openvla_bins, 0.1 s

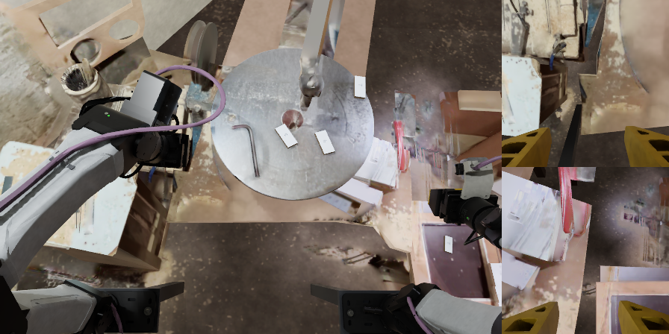R 424 58 763, -1 -29 96, 100 -2 1, 41. L -171 -33 696, -2 2 100, 100 8 2, 52. Camera 627, 1 -27 -96

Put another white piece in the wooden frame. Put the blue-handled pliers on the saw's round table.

121 121 120 132 127 125 113 123 128 137 128 130 132 140
